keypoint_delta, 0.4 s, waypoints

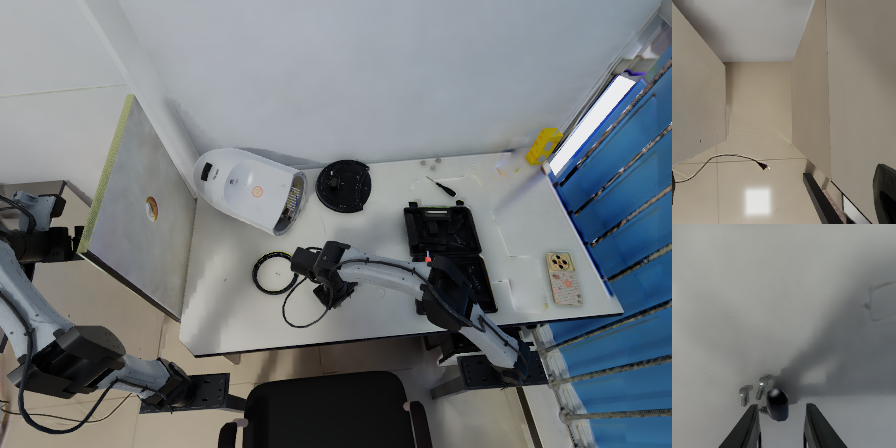R -10 927 308, 4 100 -1, 74 -2 67, 23. L -575 656 339, -2 88 47, 100 -1 7, 98. Camera 956, -1 86 51, 100 1 0

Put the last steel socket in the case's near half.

R502488498494501499503501502 L500500500
